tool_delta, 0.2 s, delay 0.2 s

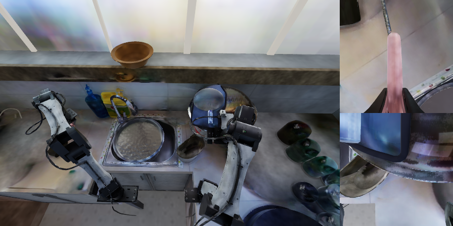R 230 573 313, -1 88 47, 100 2 -2, 98. L -558 677 443, -16 98 12, 56 -1 83, 14. Camera 887, 0 79 62, 100 0 0

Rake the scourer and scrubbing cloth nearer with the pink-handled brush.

R500500500 L511488489498500507486
